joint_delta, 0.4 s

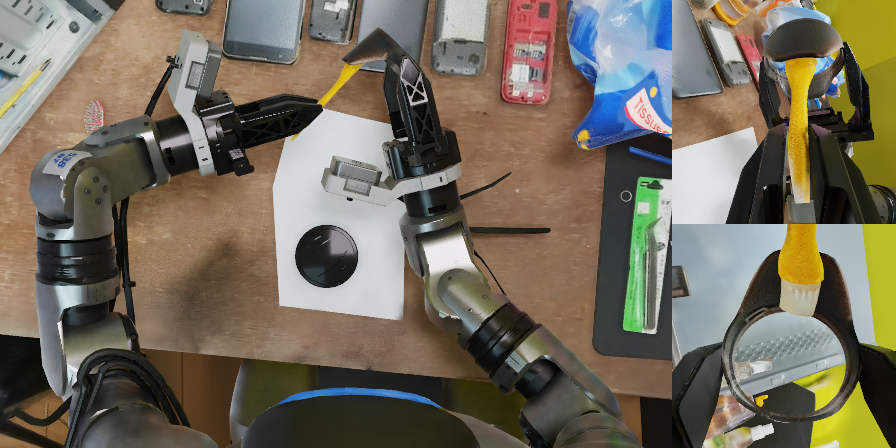R joints -20 -8 44 15 -65 27 -38, 324 -22 119, 94 24 26, -23 -13 96, 68. L joints -32 37 3 8 -65 70 -36, 288 58 122, 29 -94 -19, -43 -31 85, 11. Camera 168 3 878, 3 4 -100, 0 -100 -4

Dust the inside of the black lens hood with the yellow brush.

R500500500500500500500459 L343539337644579545400489
